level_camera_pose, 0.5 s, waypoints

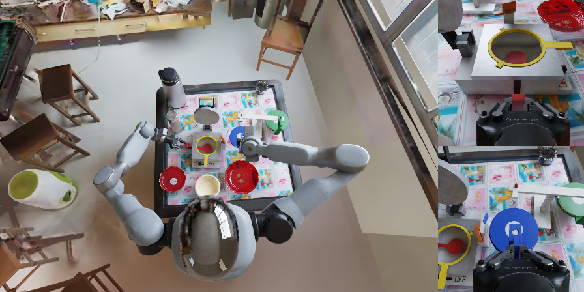R 130 1096 432, 0 89 46, 100 0 0, 9. L -219 1297 473, 67 74 -2, -4 1 -100, 24. Camera 1361, 0 94 34, 100 0 0
R532774358500589546600500500009 L445824368567574498496501400024

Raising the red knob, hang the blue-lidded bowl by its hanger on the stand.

R533785377504589545600500492000 L445825368567574498497500400000
